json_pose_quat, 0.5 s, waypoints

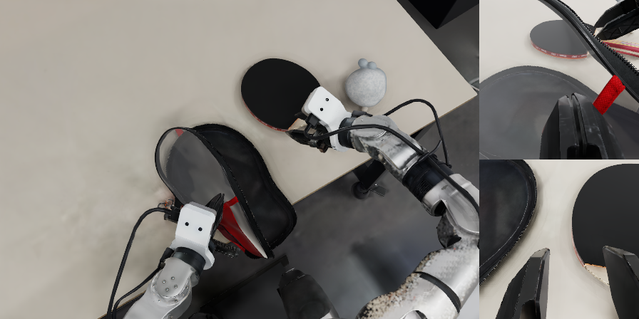R 346 -267 75, 71 37 -60, 46 -89 -1, 33. L 288 -74 128, 54 -77 -35, -81 -58 3, 0. Camera 110 3 844, 29 -18 -94, -54 -84 0
{"right": {"position": [0.346, -0.267, 0.075], "rotation": [0.112, -0.869, -0.207, -0.435], "gripper": 0.033}, "left": {"position": [0.288, -0.074, 0.128], "rotation": [0.273, 0.734, -0.365, 0.503], "gripper": 0.000}}

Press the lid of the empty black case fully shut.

{"right": {"position": [0.346, -0.190, 0.072], "rotation": [0.131, -0.864, -0.312, -0.373], "gripper": 0.029}, "left": {"position": [0.270, -0.086, 0.047], "rotation": [0.275, 0.749, -0.388, 0.462], "gripper": 0.050}}
